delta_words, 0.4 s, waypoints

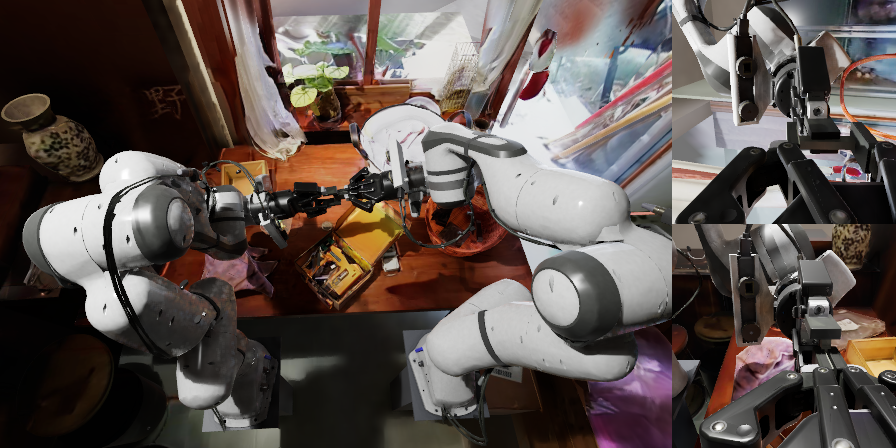R 7 775 536, -97 25 -4, -4 0 100, 6. L -3 779 533, 98 -21 5, 21 98 1, 46. Camera 1105, 0 87 50, 100 0 0

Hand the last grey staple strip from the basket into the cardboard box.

R left 3 near 2 ccw 1 open 14 L away 1 tipaway 0 close 40
